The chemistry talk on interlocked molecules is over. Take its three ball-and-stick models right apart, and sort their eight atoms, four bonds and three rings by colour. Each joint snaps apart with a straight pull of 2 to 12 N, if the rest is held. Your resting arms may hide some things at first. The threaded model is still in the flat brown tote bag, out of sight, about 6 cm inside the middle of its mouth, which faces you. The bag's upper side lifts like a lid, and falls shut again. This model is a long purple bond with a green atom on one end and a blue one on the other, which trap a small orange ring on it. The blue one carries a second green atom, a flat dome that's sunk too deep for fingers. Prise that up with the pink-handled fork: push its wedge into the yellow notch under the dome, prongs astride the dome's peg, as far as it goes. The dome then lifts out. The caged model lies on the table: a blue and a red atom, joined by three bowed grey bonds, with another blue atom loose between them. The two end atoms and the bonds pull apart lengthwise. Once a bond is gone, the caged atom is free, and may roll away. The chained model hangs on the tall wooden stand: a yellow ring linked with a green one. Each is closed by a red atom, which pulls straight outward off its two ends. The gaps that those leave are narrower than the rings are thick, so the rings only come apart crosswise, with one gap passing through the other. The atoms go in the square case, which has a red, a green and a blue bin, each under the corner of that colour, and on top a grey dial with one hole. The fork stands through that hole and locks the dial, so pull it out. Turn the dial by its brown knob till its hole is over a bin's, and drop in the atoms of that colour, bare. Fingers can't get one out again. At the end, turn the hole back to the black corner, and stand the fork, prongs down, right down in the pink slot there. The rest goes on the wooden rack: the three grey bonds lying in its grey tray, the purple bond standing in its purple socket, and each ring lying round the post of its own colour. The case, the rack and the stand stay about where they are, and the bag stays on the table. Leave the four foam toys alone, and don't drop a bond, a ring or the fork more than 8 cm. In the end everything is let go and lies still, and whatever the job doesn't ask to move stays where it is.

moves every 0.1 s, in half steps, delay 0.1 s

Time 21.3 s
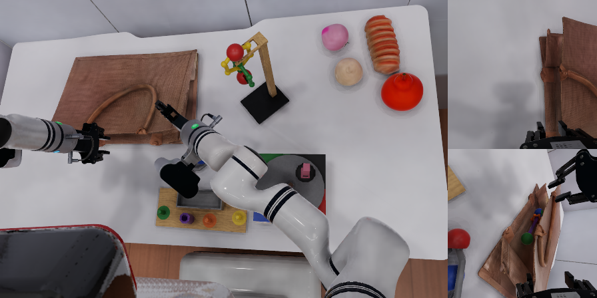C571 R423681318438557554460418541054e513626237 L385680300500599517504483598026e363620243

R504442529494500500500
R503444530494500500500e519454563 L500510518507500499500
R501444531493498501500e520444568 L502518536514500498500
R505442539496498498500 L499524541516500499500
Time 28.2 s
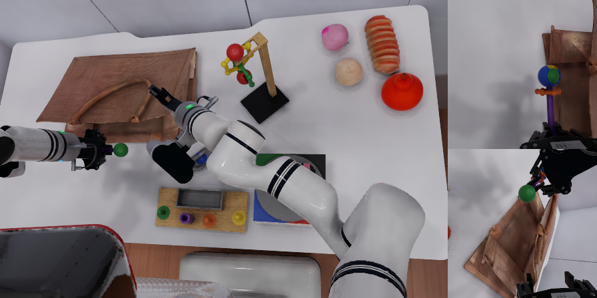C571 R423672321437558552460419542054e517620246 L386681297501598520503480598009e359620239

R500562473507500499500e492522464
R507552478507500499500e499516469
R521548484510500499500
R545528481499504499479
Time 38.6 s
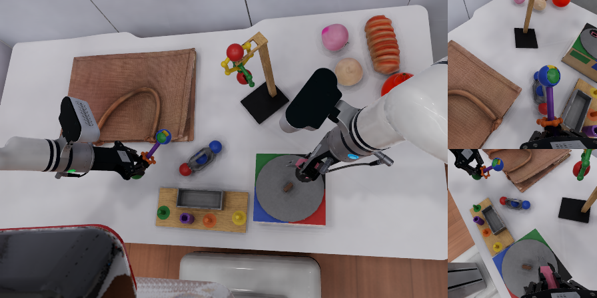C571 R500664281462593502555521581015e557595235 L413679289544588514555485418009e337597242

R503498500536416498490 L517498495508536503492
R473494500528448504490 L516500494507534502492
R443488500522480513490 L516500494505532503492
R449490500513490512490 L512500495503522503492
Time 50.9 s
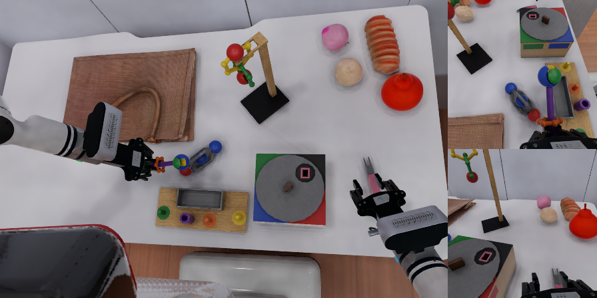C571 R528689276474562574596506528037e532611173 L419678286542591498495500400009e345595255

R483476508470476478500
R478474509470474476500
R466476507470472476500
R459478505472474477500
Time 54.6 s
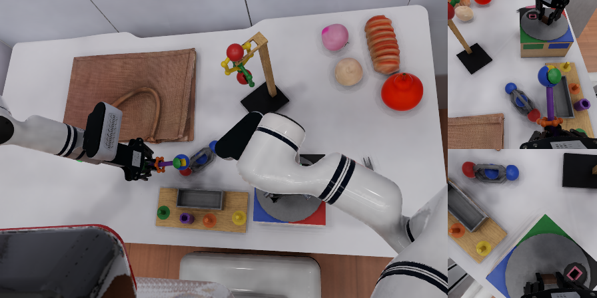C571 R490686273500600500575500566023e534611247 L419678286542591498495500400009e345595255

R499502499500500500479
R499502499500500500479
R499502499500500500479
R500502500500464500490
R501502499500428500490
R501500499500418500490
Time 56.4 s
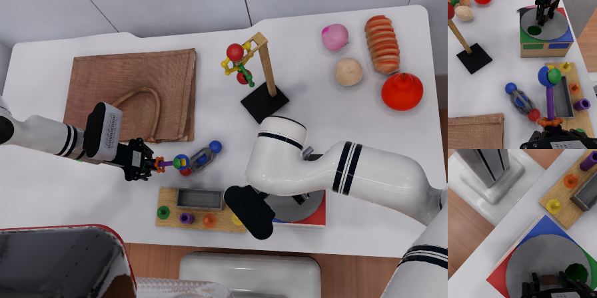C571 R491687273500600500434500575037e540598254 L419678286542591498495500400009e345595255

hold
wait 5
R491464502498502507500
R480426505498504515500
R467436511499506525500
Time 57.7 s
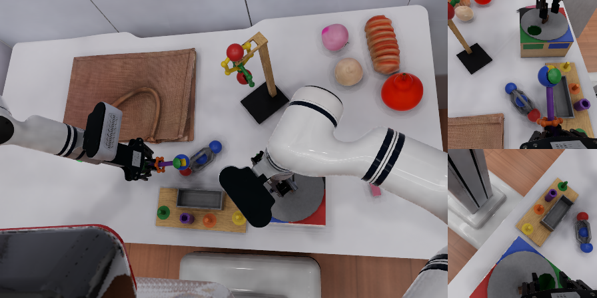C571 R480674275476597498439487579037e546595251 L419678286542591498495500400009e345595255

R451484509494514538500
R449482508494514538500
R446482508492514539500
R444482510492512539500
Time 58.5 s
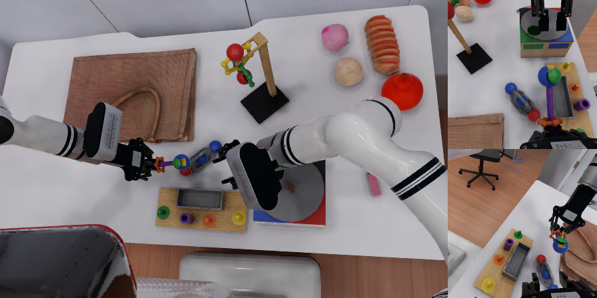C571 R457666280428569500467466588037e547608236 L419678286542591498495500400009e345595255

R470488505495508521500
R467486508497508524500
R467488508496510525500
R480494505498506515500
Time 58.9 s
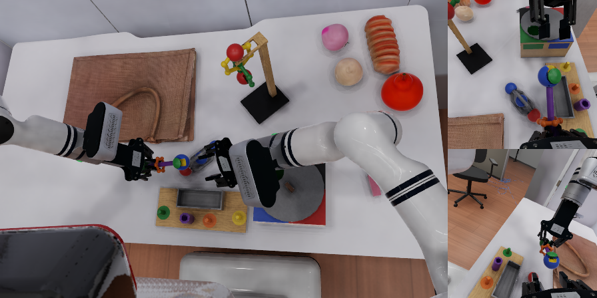C571 R450663281417556502477464590037e544613232 L419678286542591498495500400009e345595255

R484494506497506511500
R484492506498506513500
R484494506498504513500
R486496505497504511500
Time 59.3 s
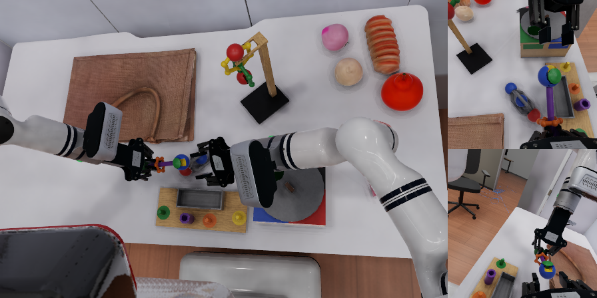C571 R447662281413549503482463591037e541616230 L419678286542591498495500400009e345595255

R487494504498504510500
R487494504498504510500
R490496506498504510500
R491496505498504507500
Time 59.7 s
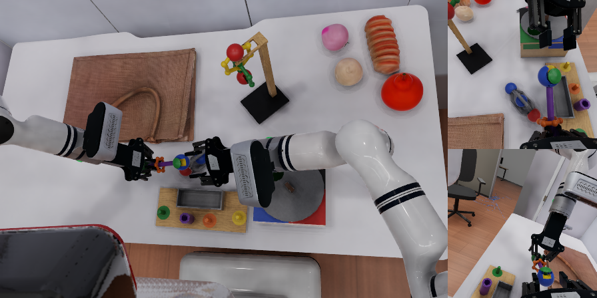C571 R444661282410544504486463592037e539619229 L419678286542591498495500400009e345595255

R496498501
hold
hold
hold
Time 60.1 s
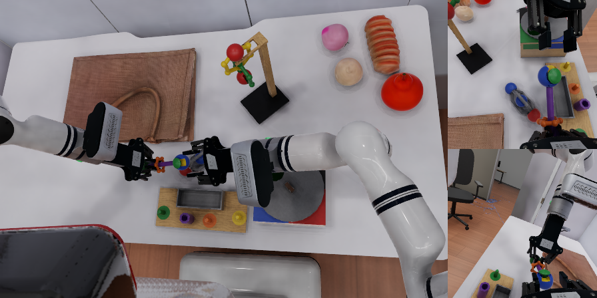C571 R443660282409541505489463592037e538620229 L419678286542591498495500400009e345595255

R487506504
R474512504496502501500
R469516501
R469514504496502501500
R469514504494502500500
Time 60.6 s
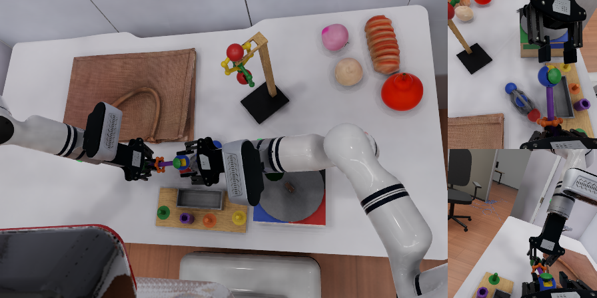C571 R439663283409541505490465593037e535621230 L419678286542591498495500400009e345595255

R471512504
R480508502
R487506501
R490506501
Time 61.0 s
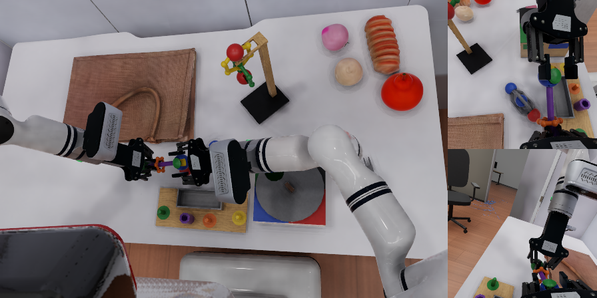C571 R434664283409541505491467594037e532622231 L419678286542591498495500400009e345595255

R494504503
hold
R500502500499500499480
R500502500499500499480
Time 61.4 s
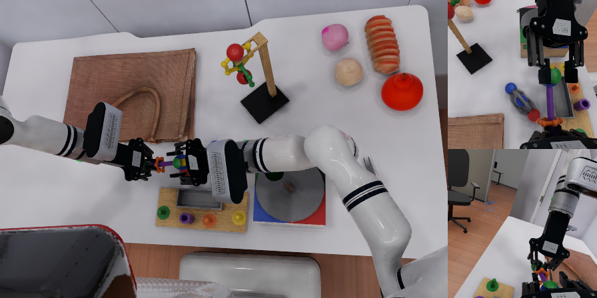C571 R433665283409541505491468594033e531622231 L419678286542591498495500400009e345595255

R500500500500500500486
hold
hold
hold
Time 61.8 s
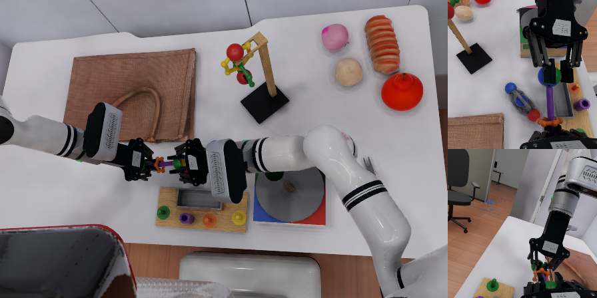C571 R433665283409541505491468594021e532622232 L419678286542591498495500400009e345595255

R499494499500500500506
R496488496
R495486494
R495488494
R497494497
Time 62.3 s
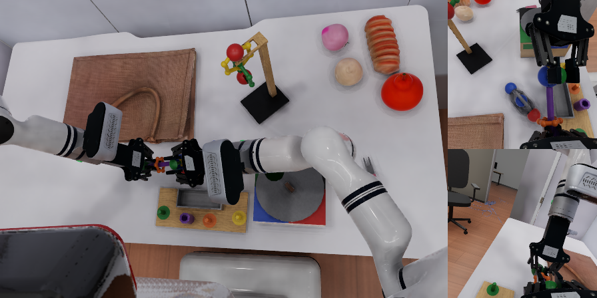C571 R432663282409541505491468594021e532622231 L419678286542591498495500400009e345595255

hold
hold
hold
R497492497500500500490
R492482494
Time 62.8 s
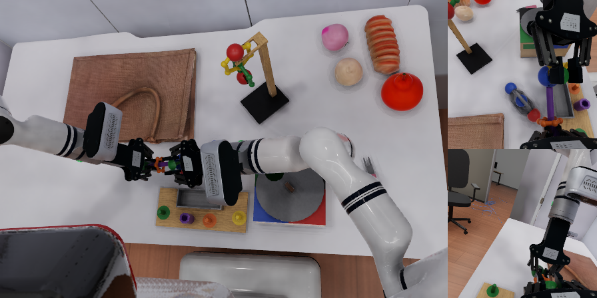C571 R431662282409541505491468594021e533622231 L419678286542591498495500400009e345595255

R519488494496504496490
R548504494489506491490
R569520500488508487490 L500500500511522501492
R572524503488508489490 L500500500521544500492
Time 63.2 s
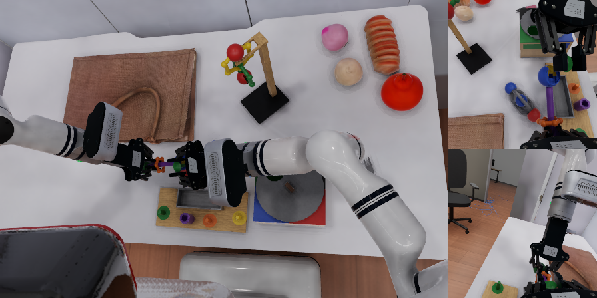C571 R436661281411545505492473596021e536620230 L419678286542591498492501400009e345595255

R572528503488508489490 L500500500524550500492
R572530503488508489490 L497500503524550500492
R572528503488506489490 L496500501524550500492
R573528504488506489490 L496500501524548500492
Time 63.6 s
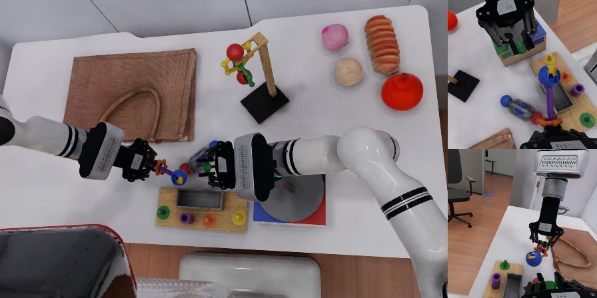C571 R449666281414551506495481598021e542617228 L420678286543590498461516409009e345594255

R573528504488508489490 L499500501524550500492
R572526503488508489490 L497502503524550500492
R571526501486508491490 L496502504524550500492
R568528504486508491490 L494502503524548500492
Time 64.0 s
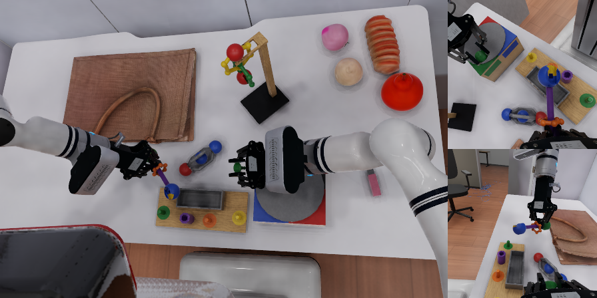C571 R465672282419558505500491600021e546613227 L420678286543590498429532438009e345594255

R559528503489506491490 L496500501521544500492
R547520504493504493490 L496500501517536501492
R537514505495504494490 L496500501514528501492
R525510504 L499500501508520500492
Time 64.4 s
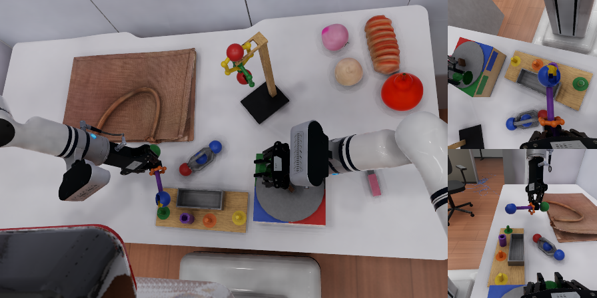C571 R476677282422563504504498600021e548611228 L420678286543590498414540467009e345593255

R513514502 L497502503510522499492
R504516502 L497502500511524501492
R499516501497500500490 L500500497510520499492
R497514500 L499500499508518500492
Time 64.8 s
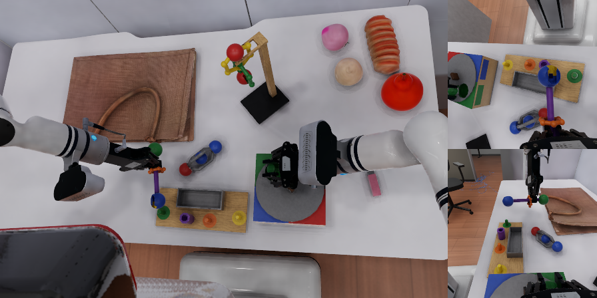C571 R479681282423564504505499600021e548611228 L420678286543590498410542485009e345593256

R497512500 L496502501508516500492
R499512499 L496502501508516500492
R497512500 L496500501507516502492
R497512500 L496502501507516502492
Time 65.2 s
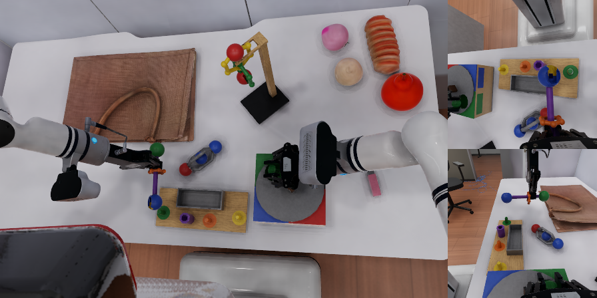C571 R479683282424564504505500600021e547612229 L420678286543590498410543497009e345593255

R497506500 L496502501506510500492
L496502501516534499492
L496500501531564499492
R497500500500500500514 L497500500534574499492
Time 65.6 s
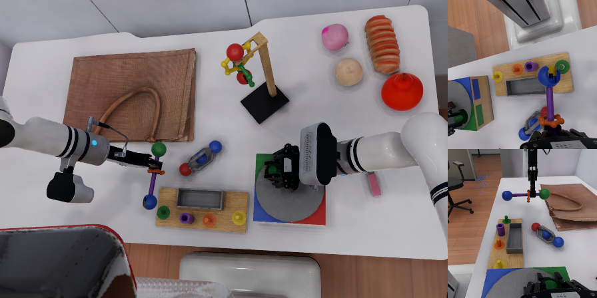C571 R480684282424564504505500600021e547612229 L420678286543590498411542516009e345593256

R497500500500500500512 L497500500534574499492
R497500500500500500509 L499502501534574499492
L499500501536574498492
L500500500536574498492
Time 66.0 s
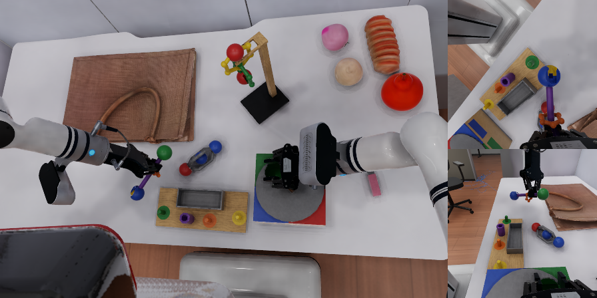C571 R479685282424564504505500600031e547612229 L420678286542591498442529576009e344592256

L499500499534574499492
L497500497534574499492
L499498499534572499492
L500500497518540500492
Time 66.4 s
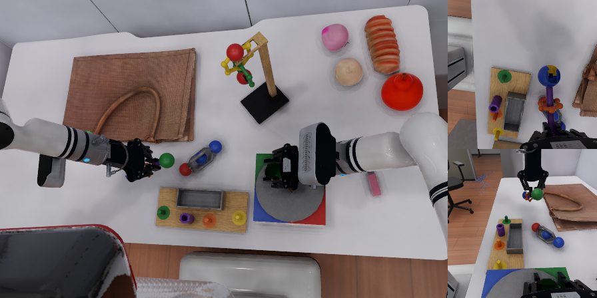C571 R479684282424564504505500600031e546612229 L420678286542591498494505600009e344591256

L499500499503508500492
hold
hold
hold
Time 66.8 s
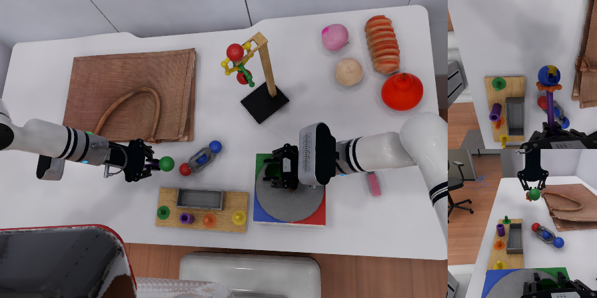C571 R479684282424564504505500600031e546612229 L420678286542591498504500600009e344591256

hold
R482462500500500497517
R464422502500500497517
R452436506503498495511
R447474507502500490500
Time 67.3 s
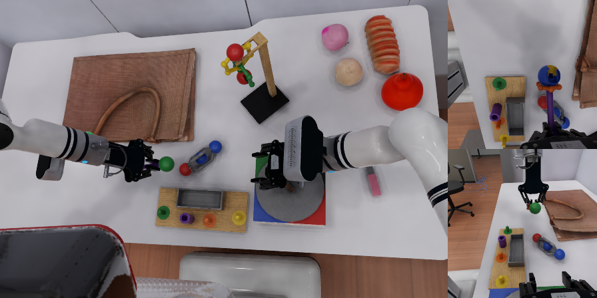C571 R473675282424565503505501600046e549610229 L419678286542591498504500600009e344591256

R435484505502498490500
R453486507503498495500
R450486507503498495500
R442488507502500493500
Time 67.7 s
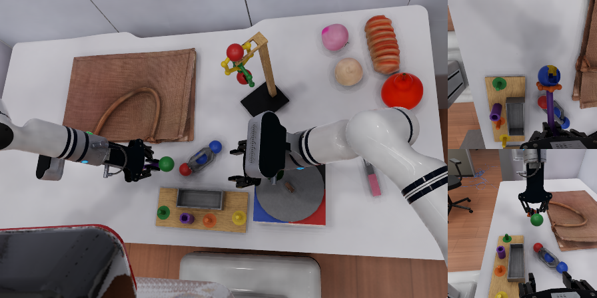C571 R463672283427569503505501600047e548609233 L419678286542591498504500600009e344591256

R425478506503496495500
R452486506503498495500
R449484506503498495500
R440486505500500492500
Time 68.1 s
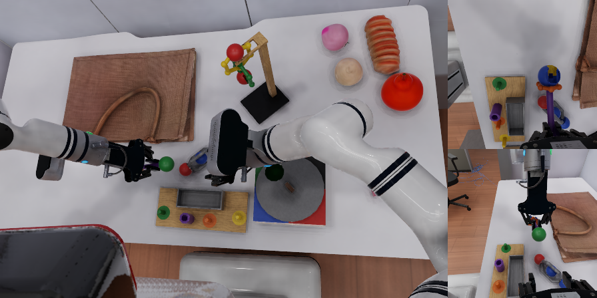C571 R451670284431573504506501600047e543609241 L419678286542591498504500600009e344591256

R425480506502496493500
R447486504503496495500
R452498503
R452508503500498494500
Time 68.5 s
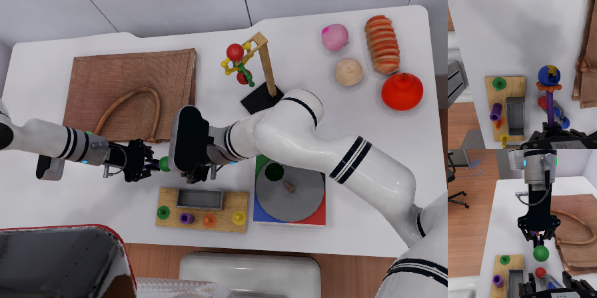C571 R440667284435576504506500600047e535609249 L419678286542591498504500600009e344591256

R446506503
R460502503
R474510501
R481518503
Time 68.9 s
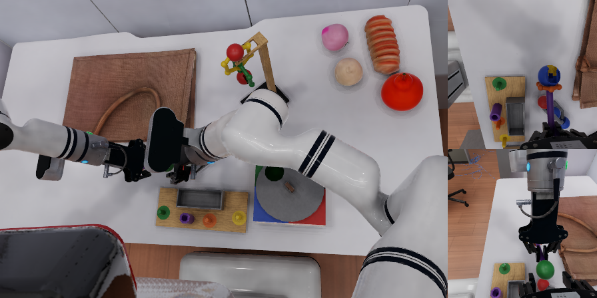C571 R431669285436577503505500600047e528609253 L419678286542591498504500600009e344591256

R484518501
R487514501
R490510501
R491510502
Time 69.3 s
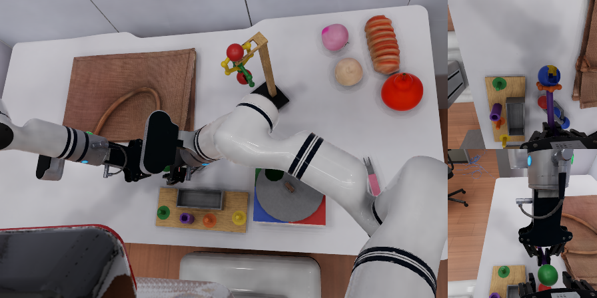C571 R428672285436577503505500600047e526611253 L419678286542591498504500600009e344591256

R491510502
R491510502
R493510501
R496506501501500499460
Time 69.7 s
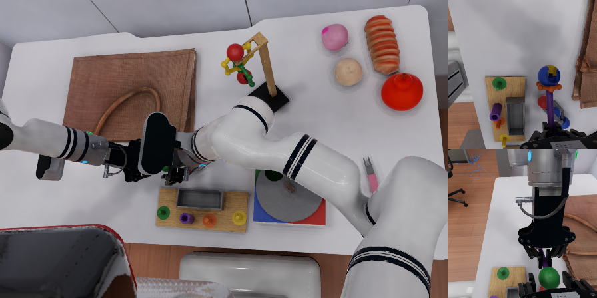C571 R426674285436577503505500600047e524612253 L419678286542591498504500600009e344591256

R500502503501500499460
R501500501500500500464
R500500500500500500467
R500500500500500500467
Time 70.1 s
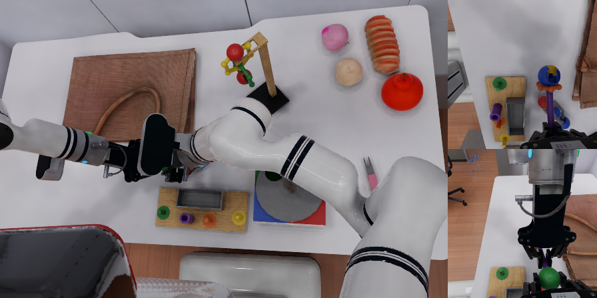C571 R426674285436577504505500600033e524612253 L419678286542591498504500600009e344591256

R500500500500500500467
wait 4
R516492499
R528486499
R538482498
R541482498 L487508501
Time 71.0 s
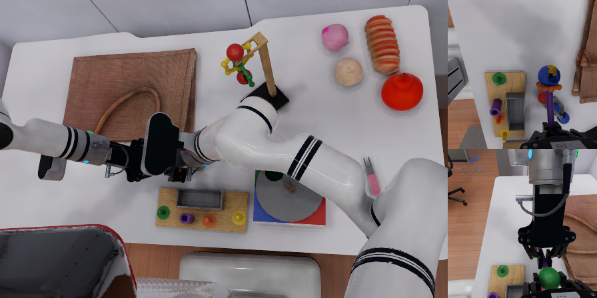C571 R429672285436577504505499600033e526611253 L422677286545590498505500600009e344591256

R551486497 L477514502501500507492
R561490499 L466518504501500510492
R569502500499502496490 L483508502
R577512499497502494490 L504498499
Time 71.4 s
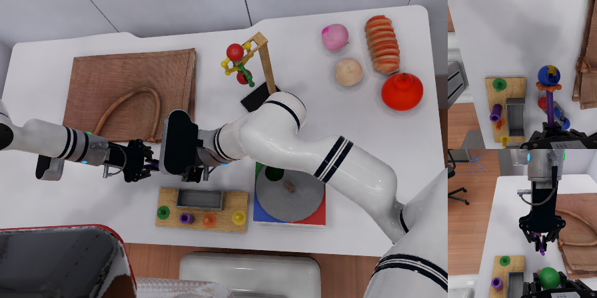C571 R438670284436577503505500600033e534610250 L419678286542591498505500600009e344591256

R575516497 L504498499
R577514499499502496490 L501484499501500504492
R578514497 L499472499501500510492
R575514497500502494490 L497468500502504514492
